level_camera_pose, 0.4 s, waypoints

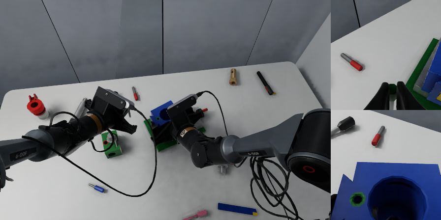R 3 615 380, -42 51 75, 84 -8 53, 87. L -117 561 381, 45 52 72, 85 1 -53, 9. Camera 710, 0 83 55, 100 0 0
R501654345458551575584492553087 L471640345545552572585501447009

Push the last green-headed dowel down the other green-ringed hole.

R501648345457550575584492554046 L471640345545552573584502446000
